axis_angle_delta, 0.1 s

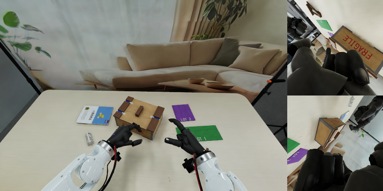R 377 -118 161, 27 96 -5, -94 27 20, 96, tips -53 -90 204, -48 -212 195, -20 -127 109, -5 -129 101, 11 -125 92. L 382 15 143, 4 -98 -21, 96 10 -26, 48, tips -36 106 193, -33 163 190, -33 122 110, -15 126 104, -3 128 97. Camera 82 -11 704, 72 1 -70, 0 -100 -1

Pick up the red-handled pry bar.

left position: -0.6 2.2 -1.1; rotation: 0.78 -0.35 -0.52 9.6; gripper: 4.3; thumb: 0.2 0.3 0.0; index: 0.2 -0.2 -0.1
